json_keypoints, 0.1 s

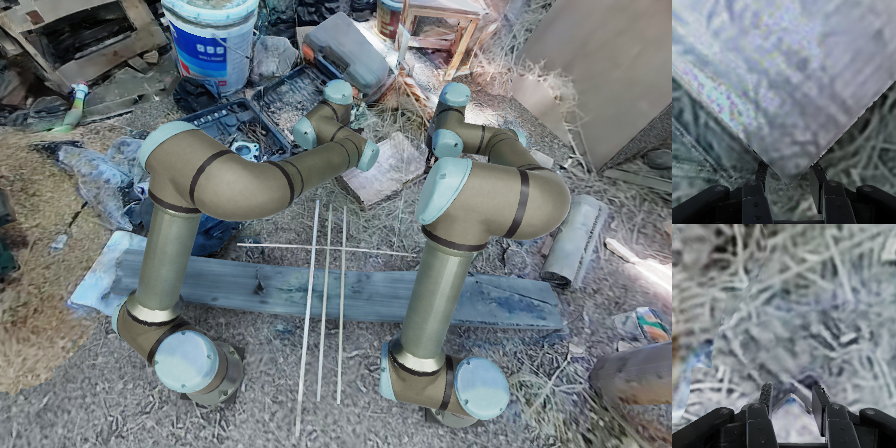R 683 -261 38, 0 0 -100, -98 19 0, 36. L 666 47 34, -1 1 -100, -99 14 1, 36. Camera -93 -7 1045, 47 3 -88, 8 -100 1
{"right": {"points": [683.3, -260.6, 157.6, 710.7, -266.2, 37.6, 656.2, -255.6, 37.5]}, "left": {"points": [667.3, 45.6, 154.3, 638.3, 51.1, 34.6, 693.8, 43.3, 33.9]}}

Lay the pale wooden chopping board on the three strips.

{"right": {"points": [680.5, -258.1, 193.5, 708.5, -263.5, 73.6, 653.6, -252.8, 73.4]}, "left": {"points": [665.1, 44.2, 191.2, 637.0, 49.1, 71.4, 691.8, 41.3, 71.0]}}
